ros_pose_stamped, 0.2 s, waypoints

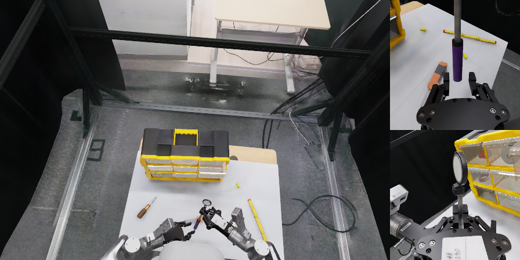R 277 -20 274, 51 86 -4, 80 -48 -36, 6. L 220 28 165, 44 -84 -32, -84 -51 20, 31. Camera 56 15 1346, 48 3 -87, 10 -99 2
right_pose: {position: {x: 0.2771, y: -0.0196, z: 0.2743}, orientation: {x: -0.680, y: -0.236, z: -0.529, w: 0.450}}
right_gripper: {position: 0.0060}
left_pose: {position: {x: 0.2203, y: 0.0280, z: 0.1650}, orientation: {x: 0.735, y: -0.344, z: 0.464, w: 0.356}}
left_gripper: {position: 0.0308}

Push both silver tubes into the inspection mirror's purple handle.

right_pose: {position: {x: 0.2770, y: -0.0196, z: 0.2743}, orientation: {x: -0.680, y: -0.236, z: -0.529, w: 0.450}}
right_gripper: {position: 0.0000}
left_pose: {position: {x: 0.2249, y: 0.0210, z: 0.1615}, orientation: {x: 0.735, y: -0.343, z: 0.464, w: 0.357}}
left_gripper: {position: 0.0298}
